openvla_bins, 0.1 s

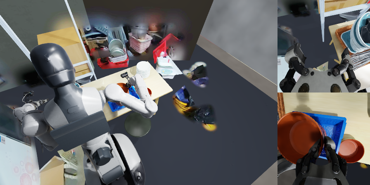R -123 -68 1357, -44 19 88, 77 -42 48, 9. L -910 74 1211, -18 -29 94, 97 -19 13, 121. Camera 1254, 0 -60 -80

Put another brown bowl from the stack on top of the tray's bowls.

128 129 130 128 128 128 0 128 128 128 128 128 128 255
